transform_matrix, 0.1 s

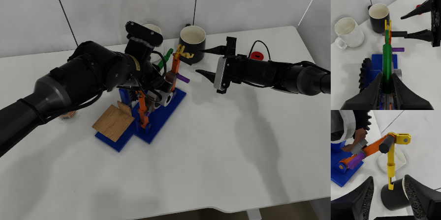R 490 -126 135, 57 74 -34, 67 -18 72, 47. L 404 12 203, 50 -37 -78, -61 -79 -2, 14. Camera 24 15 687, 50 -4 -86, -8 -100 0
right matrix: -0.475 0.667 0.574 0.490 0.642 -0.184 0.744 -0.126 0.602 0.722 -0.341 0.135; gripper: 0.047
left matrix: 0.611 -0.610 0.504 0.404 -0.486 -0.792 -0.369 0.012 0.624 -0.020 -0.781 0.203; gripper: 0.014

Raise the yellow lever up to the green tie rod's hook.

right matrix: -0.468 0.663 0.585 0.495 0.646 -0.195 0.738 -0.129 0.603 0.723 -0.337 0.139; gripper: 0.046
left matrix: 0.610 -0.611 0.505 0.404 -0.487 -0.792 -0.370 0.012 0.626 -0.020 -0.780 0.203; gripper: 0.000
